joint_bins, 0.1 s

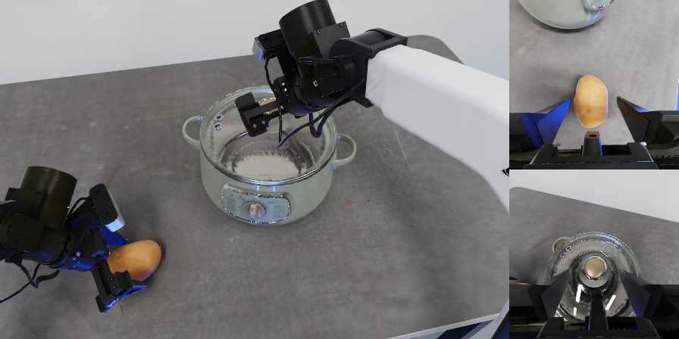R joints 20 99 88 -36 0 0, 454 -150 191, 62 21 -76, 31 -95 -1, 88. L joints -20 97 56 -28 23 46, 312 116 38, 15 -48 -86, -94 -33 2, 88. Camera -10 -23 612, 63 -13 -76, -20 -98 0

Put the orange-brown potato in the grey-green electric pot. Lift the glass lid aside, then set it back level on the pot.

128 131 129 130 128 128 255 126 132 127 133 127 127 255
